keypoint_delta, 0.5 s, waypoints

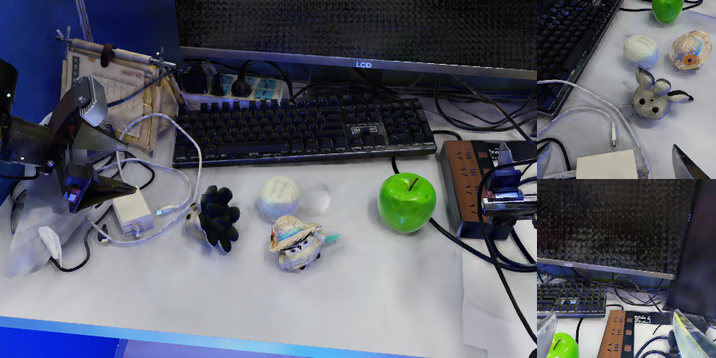R 297 350 447, 2 -9 100, 99 -11 -3, 88. L -195 457 547, 81 52 28, 31 2 -95, 88. Camera 565, 0 66 75, 100 0 0

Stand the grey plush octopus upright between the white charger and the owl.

L518522548449503391558510397
